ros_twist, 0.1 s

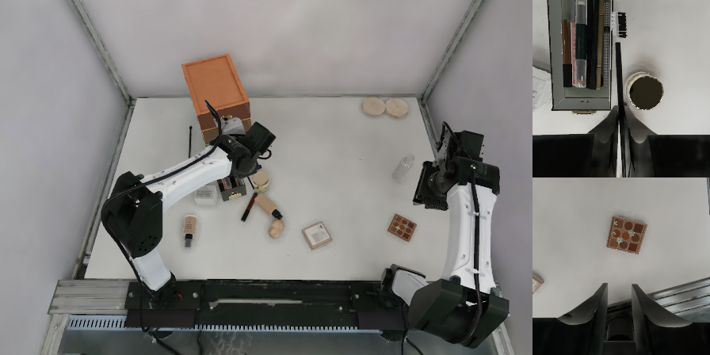R 202 -374 196, 40 -14 -91, -33 -94 0, 23. L 339 92 136, 61 15 -78, 37 -92 11, 4. Camera -171 12 940, 51 2 -86, 1 -100 -1

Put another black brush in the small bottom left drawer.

right_twist: {linear: {x: 0.000, y: 0.000, z: 0.000}, angular: {x: 0.00, y: 0.00, z: 0.00}}
right_gripper: {position: 0.023}
left_twist: {linear: {x: 0.085, y: 0.135, z: -0.098}, angular: {x: -0.05, y: 0.05, z: 0.14}}
left_gripper: {position: 0.000}
